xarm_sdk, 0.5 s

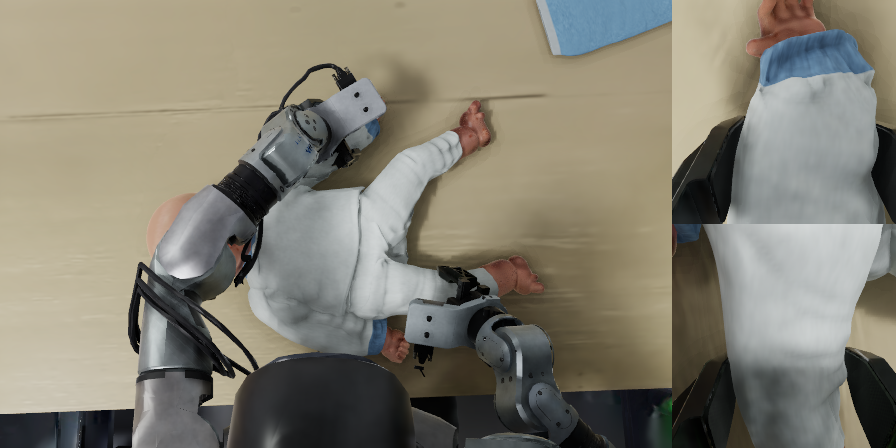R 161 -126 38, 38 36 -85, 93 -12 36, 54. L 375 2 25, 27 -33 -90, -85 -52 -6, 63. Camera 149 2 861, 12 1 -99, 0 -100 -1
right.set_servo_cartesian([160.6, -126.3, 38.2, 157.2, -22.2, 91.7])
right.set_gripper_position(562)
left.set_servo_cartesian([374.9, 2.4, 25.1, -175.9, -25.0, -60.6])
left.set_gripper_position(652)

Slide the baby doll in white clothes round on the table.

right.set_servo_cartesian([146.5, -113.2, 39.0, 157.4, -23.0, 86.9])
right.set_gripper_position(484)
left.set_servo_cartesian([371.6, -14.4, 25.8, -175.4, -25.1, -69.0])
left.set_gripper_position(582)
